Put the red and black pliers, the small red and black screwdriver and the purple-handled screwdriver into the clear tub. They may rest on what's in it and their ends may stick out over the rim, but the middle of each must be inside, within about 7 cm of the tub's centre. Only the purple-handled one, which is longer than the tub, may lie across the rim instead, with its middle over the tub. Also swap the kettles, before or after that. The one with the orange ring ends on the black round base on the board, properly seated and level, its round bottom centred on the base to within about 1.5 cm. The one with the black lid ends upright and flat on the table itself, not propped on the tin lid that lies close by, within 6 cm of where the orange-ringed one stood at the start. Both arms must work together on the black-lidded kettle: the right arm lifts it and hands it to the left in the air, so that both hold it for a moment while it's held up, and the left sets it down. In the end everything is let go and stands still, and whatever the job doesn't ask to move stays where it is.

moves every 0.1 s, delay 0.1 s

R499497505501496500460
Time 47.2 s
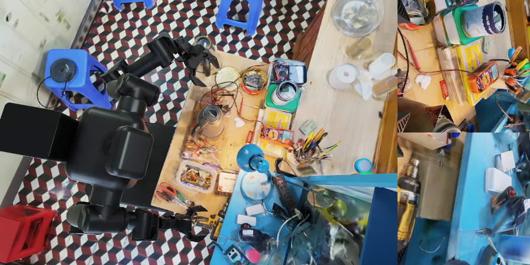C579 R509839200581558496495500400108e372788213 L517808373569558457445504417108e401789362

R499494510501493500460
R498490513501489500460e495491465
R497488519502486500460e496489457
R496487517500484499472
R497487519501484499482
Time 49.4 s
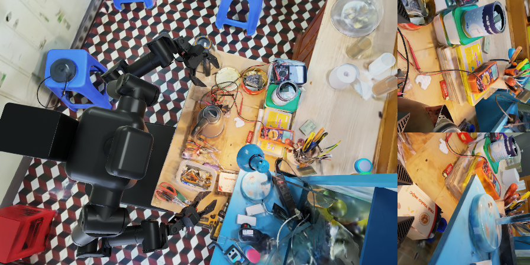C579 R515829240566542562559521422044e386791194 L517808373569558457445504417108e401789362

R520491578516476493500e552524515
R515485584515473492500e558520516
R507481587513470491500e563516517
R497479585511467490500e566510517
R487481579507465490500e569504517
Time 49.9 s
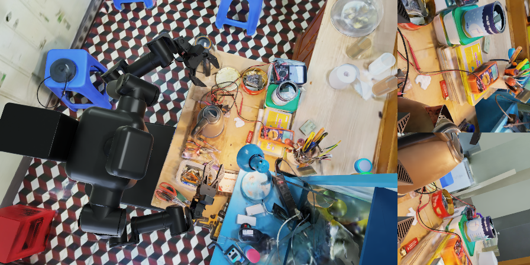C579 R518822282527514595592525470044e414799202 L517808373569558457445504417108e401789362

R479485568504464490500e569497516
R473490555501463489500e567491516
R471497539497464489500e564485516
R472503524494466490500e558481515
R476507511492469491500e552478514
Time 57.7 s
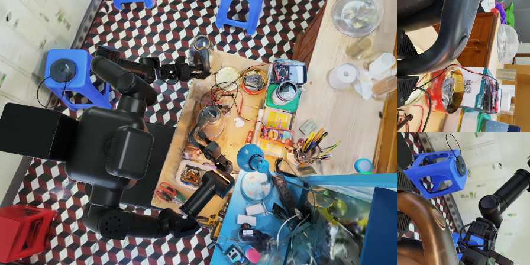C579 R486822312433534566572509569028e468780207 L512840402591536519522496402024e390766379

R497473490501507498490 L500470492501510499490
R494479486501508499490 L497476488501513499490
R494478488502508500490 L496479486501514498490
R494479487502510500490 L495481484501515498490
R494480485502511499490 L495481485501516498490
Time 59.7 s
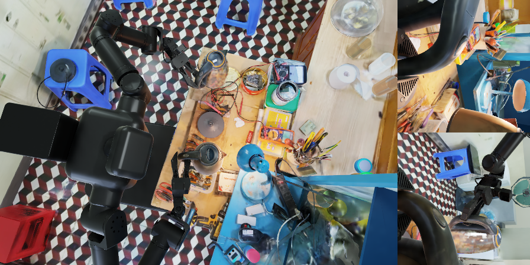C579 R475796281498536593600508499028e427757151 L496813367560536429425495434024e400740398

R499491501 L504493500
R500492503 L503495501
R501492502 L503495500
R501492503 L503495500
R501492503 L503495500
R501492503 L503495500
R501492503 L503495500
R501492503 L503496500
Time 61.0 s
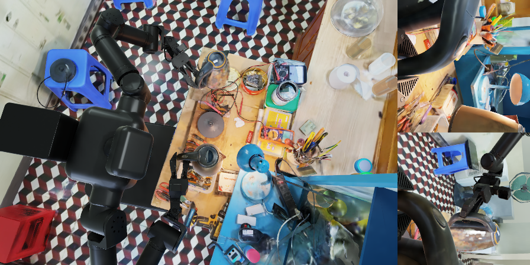C579 R475794281500535594600507498028e425754149 L497811367561535428425496434024e402741399

hold
L499503491499504500490e504505502
L497510468497513500490e515515506
L492518443495523500490e531526510
L485521429494532501490e544531512
L477522431496538501490e553530511
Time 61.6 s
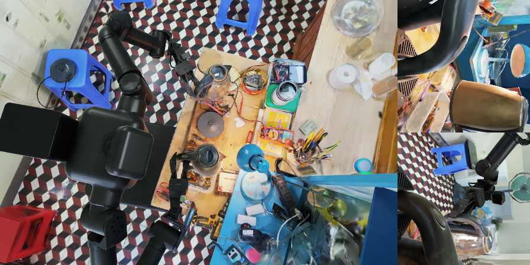C579 R475794281500535594600507498028e425755149 L493817347535530411408493461024e412747402

L472520445500539500490e556523509
L472518465503535500490e551513506
L476515483505527501490e541505504
L485510495504517500490e525501502
L494505500502507500490e511500501
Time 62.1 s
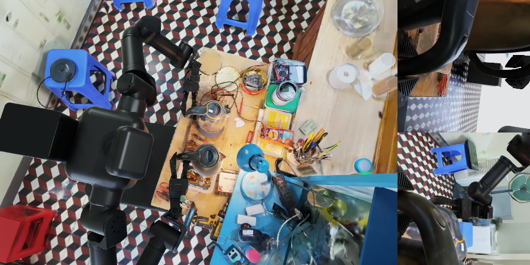C579 R475794281500535594600507498028e425755149 L480825330483534407401492515024e433755405

L499502500
hold
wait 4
L499503501e501503499
L500509501499501501490e502511496
L501515501498502501490e505520492
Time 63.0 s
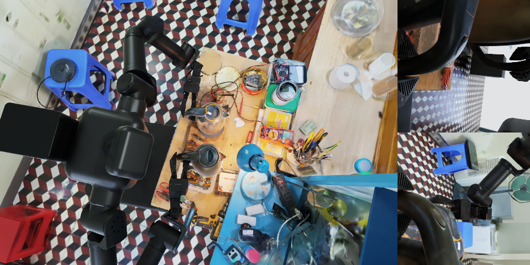C579 R475794281500535594600507498028e425755149 L480827331481534408402492517024e436757404

L502517499497503500490e508524490
L503515498497503500490e509522490
L503510497e508515493
L502504499e504506497
hold
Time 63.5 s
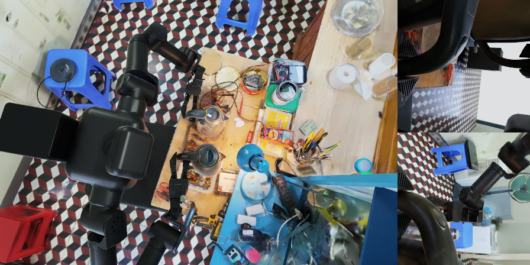C579 R475794281500535594600507498028e425755149 L480833330477531408403491521024e439764401

hold
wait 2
L501501500500501500516
L500502500500501500516
L500504500500500500514
L498506501500500501506
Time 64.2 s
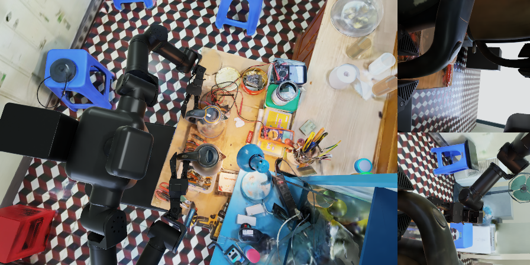C579 R475794281500535594600507498028e425755149 L481833330478530407403493521038e439765401

L498502506
L500497511
L503492520
L504488526
L500476526
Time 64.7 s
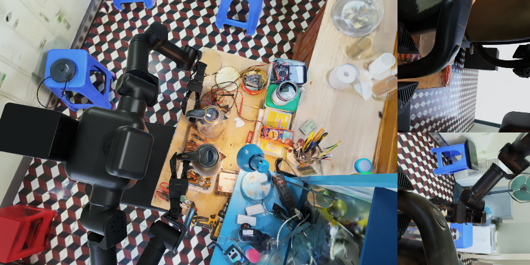C579 R475794281500535594600507498028e425755149 L483828336478529407403493521039e440761402

L495466524
L488463514
L486478504
L485471501502500501500
L488464486501497499500
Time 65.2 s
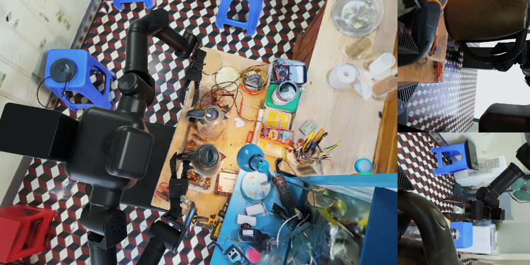C579 R475794281500535594600507498028e425755149 L480811342478530407402493521039e437745407

L492462471500495496500
L493466460499496496500
L493468458499496496500
L493469457499495496500
L493470458499495496500
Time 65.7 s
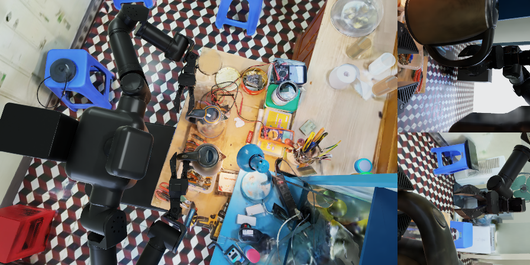C579 R475794281500535594600507498028e425755149 L478793323490529405401501511039e419739406

L493470457499496496500
L493471457499495495500
L494476465499496496500
L494481472499497498500
L496492485
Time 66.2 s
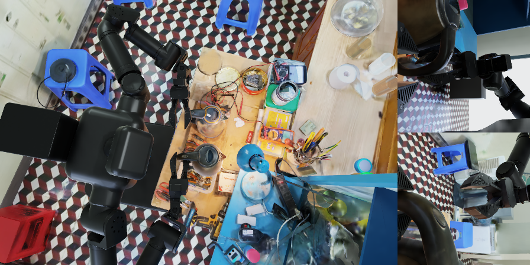C579 R475794281500535594600507498028e425755149 L476778303501526404400510502039e410736403

L497500496
L500504501
L500504501
L500504501
L500504501
L500504501
L500503501
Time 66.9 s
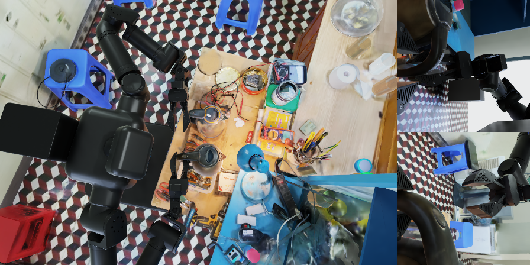C579 R475794281500535594600507498028e426755150 L475778302501527404400510502039e409735403

L500502501
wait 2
R500491507
R501481514500499500490
R500468523
R501462527501499500490
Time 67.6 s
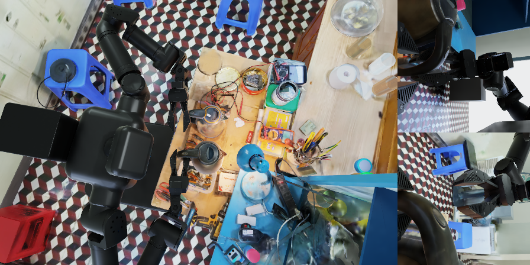C579 R476788286499535594600508498028e431756152 L475778302501527404400509502039e409735403

R500458529
R501459529501498499490
R501466525501498498490
R501473519
R500487509
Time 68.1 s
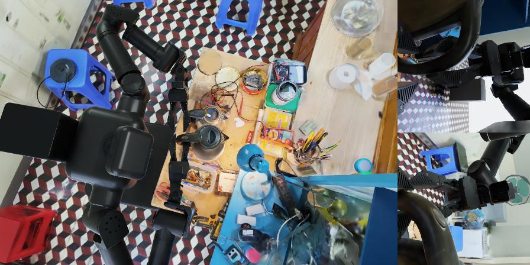C579 R476770299498533594600509499028e445760158 L475778302501527404400509502039e409735403

R500495503
hold
hold
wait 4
L500504488e508503503
L500509466501500500500e524509509
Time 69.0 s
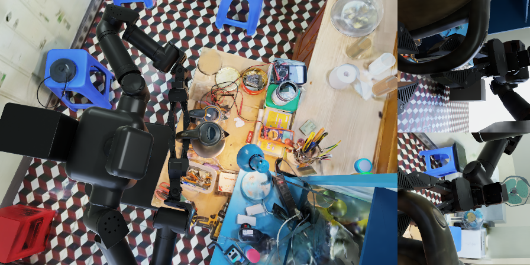C579 R476769300497534594600508500028e448760159 L476779301502528404400509501039e410736403

L497507460501501499500e528510509
L495500478e515505504
L497498494
L500499499
L500499499
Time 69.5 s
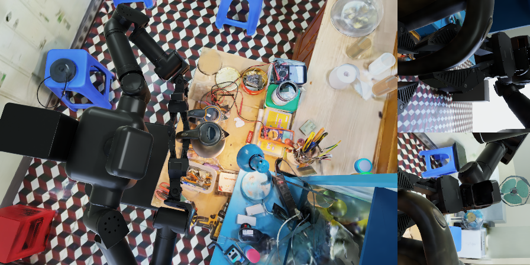C579 R476769300498534594600508500028e448760159 L475781291501529404401510502039e417738406

L500499499
L500499499
L500498499
L500499499
hold
L500499499500500500462
L500499499500500500462
L500499499500500500472
L499499499499500500479
L499499499499500500479
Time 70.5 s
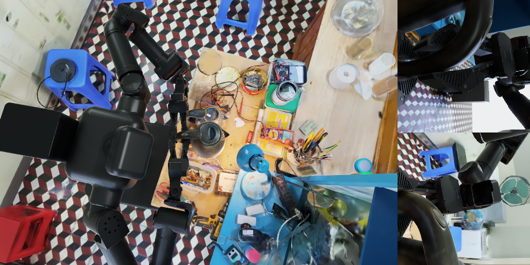C579 R476769300497534594600508500028e448760159 L475782291502529404401510502022e417738406

L499499499500500500479
hold
hold
hold
hold
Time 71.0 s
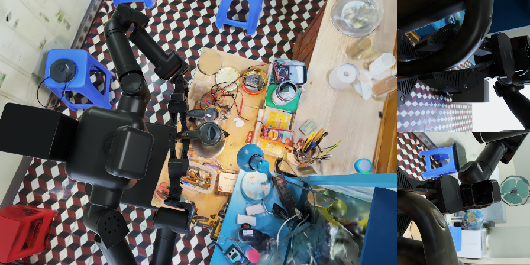C579 R476769300497534594600508500028e448760159 L475782291502529404401510501022e416738406

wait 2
R500500500500499500519
R500500500500499500519
R500500500500500501516 L500499500
R498503499499500502507 L501497500
R498502496 L501495504
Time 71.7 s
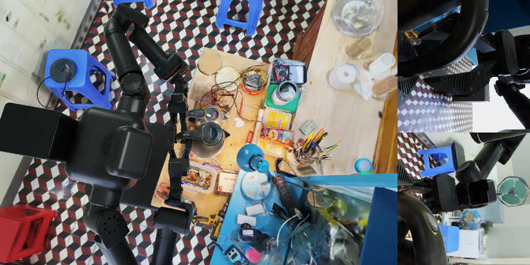C579 R477767300498532595600507500045e448759159 L475782291501530404400510502021e415737405

R498501493 L500492509
R499498490 L501489513
R499496488 L502487516499499499490
R500494487 L502485520499496499490
R500492486 L502484522500493499490
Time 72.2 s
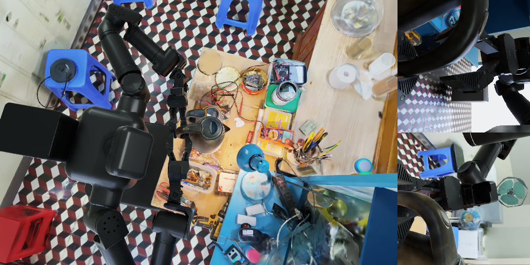C579 R476763297497532595600507501046e447756157 L475777298503529404400509499021e407734402

R500491486 L501483522500492499490
R500492486 L500483522499491499490e468477481
R500494488 L501485519500492499490e474477482
R500495489 L500488517500493499490
R500499493 L500491508500497499490
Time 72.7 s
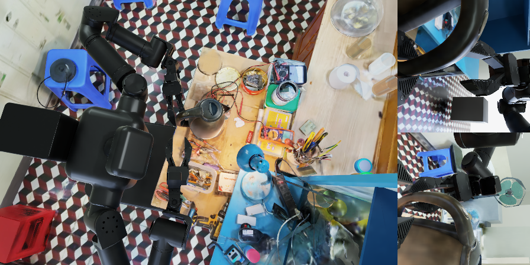C579 R476756291497533595600507501046e444750153 L475771309518529406402509484021e393726394

R500504496 L500495502
R499506498 L499497499
R499506498 L500497499
R499506498 L500497499
R499506498 L500497499
R499506498 L500497499
R499505499 L500497499
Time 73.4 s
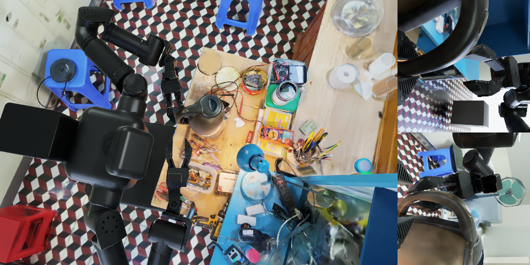C579 R477756290497533594600507500046e443749152 L475770310518530406402509484021e391724392

R499503499 L500497499
L500498499
hold
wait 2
L505501503500498499490e499503499
L517506514500493497490e497508498
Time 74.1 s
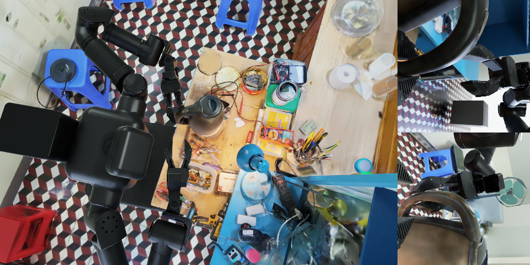C579 R476757290497533594600508500046e443749152 L475770310519529406402510484021e390726392

L533514530500485496490e494515496
L545522546501479496490e492522494
L551528561501474495490e492529492
L553533574501470494490e492534491
L550540585500467495490e494539489
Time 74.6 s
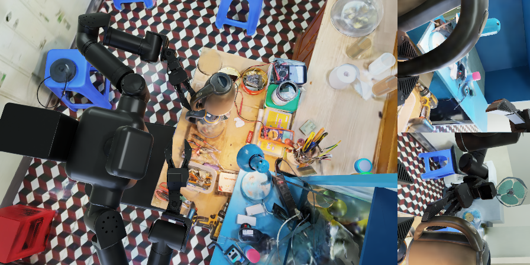C579 R476757290497534594600508500046e443749152 L498781335555527421417519448021e388737388

L544547591499466496490e497543487
L534555592499466498490e500545486
L523561588499467499490e503546484
L513565579498470500490e506545483
L505569567498472501490e510544483
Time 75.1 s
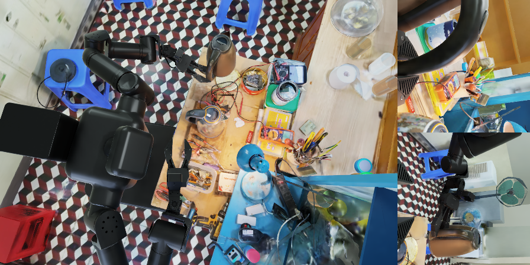C579 R476757290497534594600508500046e443749152 L513810381591524467462520410021e387758381

L500570554498475502490e512540483
L496566540497479503490e513536484
L495559528498483504490e513530486
L495549518499487503490e512524488
L496536511499491502490e510518491
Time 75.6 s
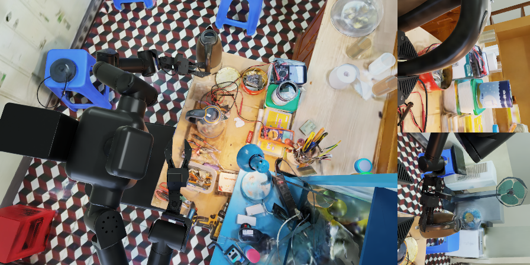C579 R476757290497534594600508500046e443749152 L511842400596528500496516401021e392774374

L498521505500495502490e506510495
L500507502e502504498
L501501502
hold
L501500502
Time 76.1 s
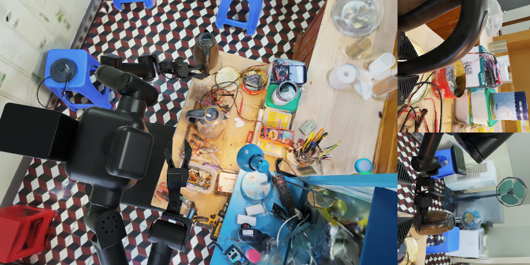C579 R476757290497534594600508500046e443749152 L511847402595530505500515401021e395779372

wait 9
L500505500500501500490e505504500
L499514499500504499490e513512499
L499517497500504499490e515513499
L499511498e508507499
L500503498
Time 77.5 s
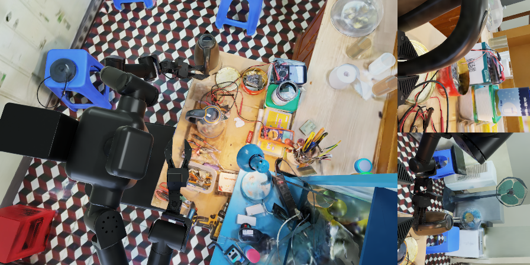C579 R476757290497534594600508500046e443749152 L510852402596530501496516401021e398782372

L500499498
L500499498
L500500498
L500500498
L500499498
L500499498
L500499498
L499501498500501500520
L499502498500501500520
L499504498500500500517
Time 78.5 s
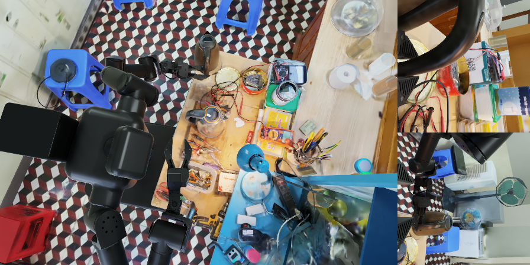C579 R476757290497534594600508500046e443749152 L511851402596528501496517401033e398781372

L497508498499500502507
L489503498e494493504
L481498498
L477496496
L477495497
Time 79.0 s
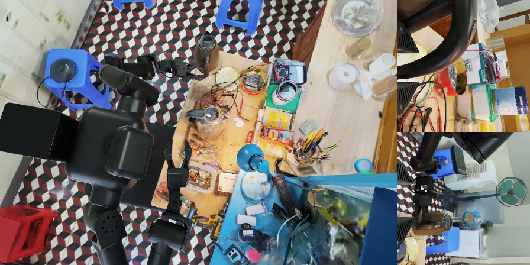C579 R476757290497534594600508500046e443749152 L507848402596528501496517401039e396778373

L477494499
L476494499
L476494498e488481506
L477494498e489481507
L484502496
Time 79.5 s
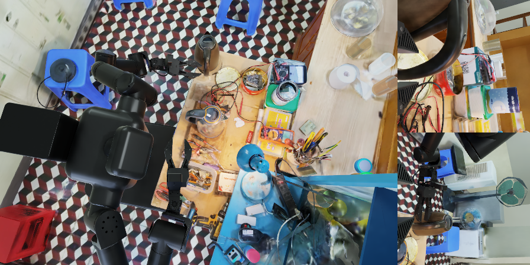C579 R476757290497534594600508500046e443749152 L498841403596528501496517402039e390772374

L491506497
L495506497
L495507497
L495507496
L495507496
L496507497
L496506497
L496506497
L496507497
L495507497
L495507497
L495507497
L495507497
L495507497
L496505499
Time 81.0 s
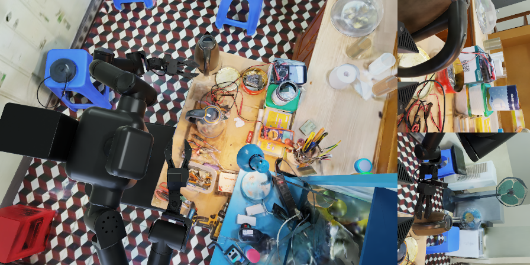C579 R476757290497534594600508500046e443749152 L496842402596529501496516401039e388770374

L498503499
L499502500
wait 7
R501501501e501501501
R504501502500499499500e504502502
R509502505501498498500e507505505
R513504508501498496500e510507507
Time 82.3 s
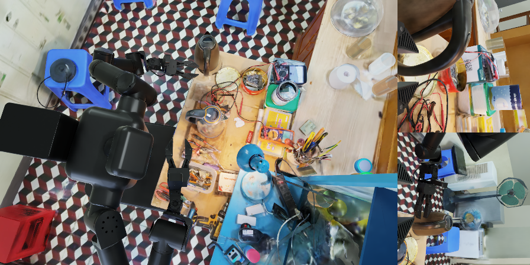C579 R478758291496534594600506502046e445750153 L495843402596529501496516401039e388769374

R514506511501497496500e513508509
R515509513501496495500e516509512
R517514515501495494500e518511514
R515520518499494493500e520511517
R514527520497493492500e523511520
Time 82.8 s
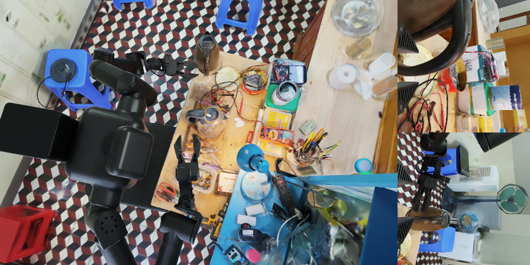C579 R486764297493534594599495509046e453755160 L495843402596529501496516401039e388769374

R511532522496491492500e524511522
R508540522494490491500e524510524
R504546523492488490500e525509526
R500553522490487489500e525508529
R498558519488486487500e524506530
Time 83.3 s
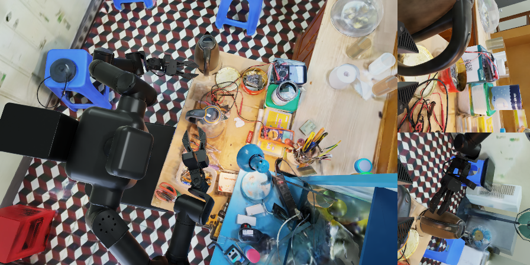C579 R490786308484548586593479530046e464760172 L495843402596529501496516401039e388769374

R495563515486484487500e523505531
R493565510484483486500e522504532
R493567505483483485500e520503532
R495566499482482485500e518501532
R497565493481482485500e517500532
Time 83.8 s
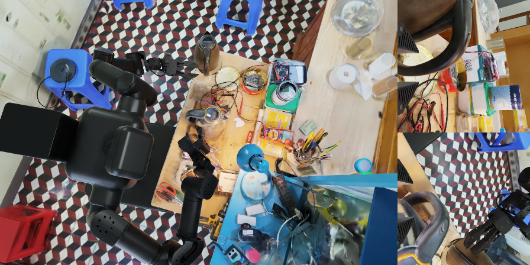C579 R488821311478576561571470563046e474762187 L495843402596529501496516401039e388769374

R502560488481483484500e515499530
R505555484481483485500e513498529
R509548481481484485500e511498527
R512541480483485485500e509497524
R513533481485487487500e507497521
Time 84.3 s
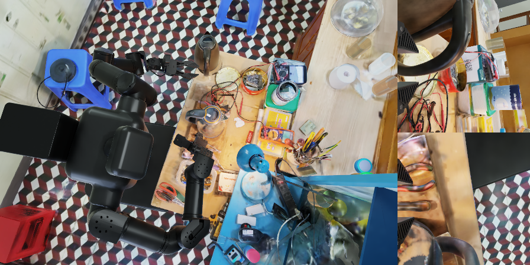C579 R491848303490596526541480589046e480761201 L495843402596529501496516401039e388769374

R514526482486489489500e506497518
R513519486489491490500e504498515
R511513490492493493500e503498511
R506507494495496496500e502498506
R504502498e501498502
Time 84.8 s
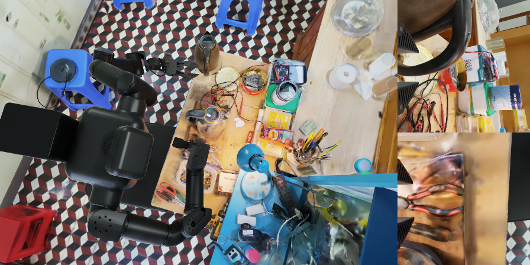C579 R497857296502600508526492596046e482761208 L495843402596529501496516401039e388769374

hold
hold
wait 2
R502509502500501500500e498504504
R505526505500504500500e495513511
R503531504500505500500e493516513
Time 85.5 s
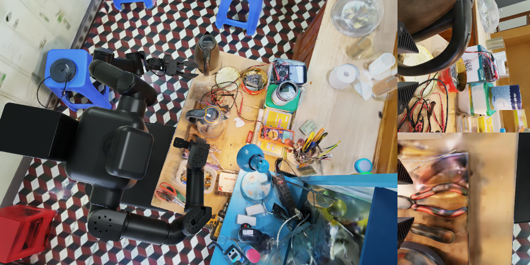C579 R499861297503600508528491596046e482761209 L495843402596529501496516401039e388769374

R499518502500503501500e496509507
R499505501
hold
hold
hold
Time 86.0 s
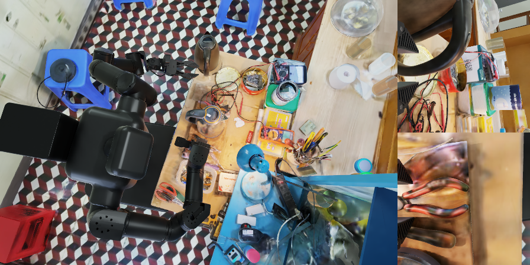C579 R499866297503600508530492595046e481765212 L495843402596529501496516401040e388769374

R499500500500500500460
R500500500500500500460
R500500500500500500464
R500500500500500500468e495508497
R500491499500500500468e495507493
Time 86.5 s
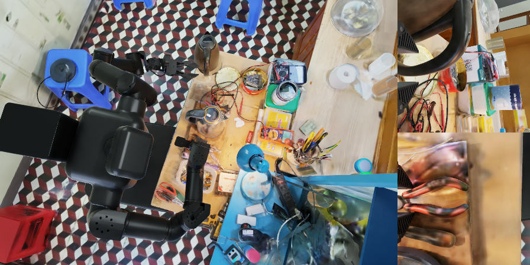C579 R499866297503600508530492595033e481764210 L495843402596529501496516401040e388769374

R499482498501501500468
R499473488
R498469476500501500490
R498469464499501500490
R497470459499501500490
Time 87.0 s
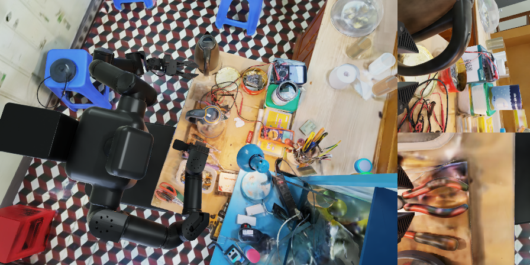C579 R497854288502600507531492595033e479762200 L495843402596529501496516401040e388769374

R497471455e490486455
R497471456499501500490e487486457
R498476464
R498480472
R499489485
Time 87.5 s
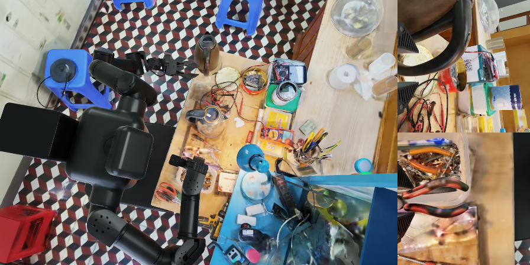C579 R494842268501600506532494595033e475756182 L495843402596529501496516401040e388769374

R501496495
R501498500
R501498500
R501498500
hold
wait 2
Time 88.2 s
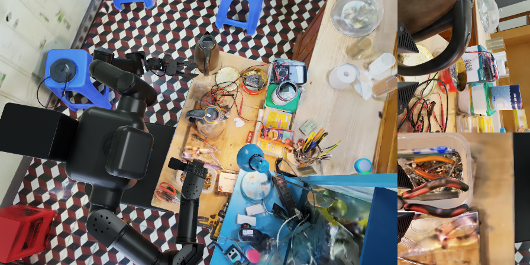C579 R494840267502600506532494595033e473755178 L495843402596529501496516401040e388769374

hold
R503520486499501500490e494504494
R502558458499503501490e481511483
R494571444497503502490e477513479
R490542463496502503490e486508489
R494511492
hold
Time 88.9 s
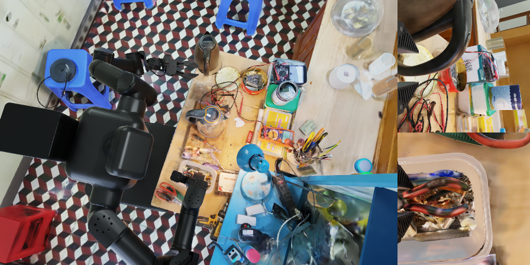C579 R494860252501600504535496594033e467758173 L495843402596529501496516401040e388769374

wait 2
R499500501501500500514
R500500500500500500511
R500499499500500500509
hold
R500490500
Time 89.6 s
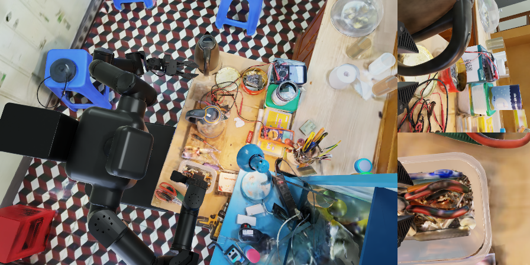C579 R494860253501600504535496594042e467757173 L495843402596529501496516401040e388769374

R500480499
R501467505501501499500
R501459510502501498500
R502462528506502497500
R503469541508505496500
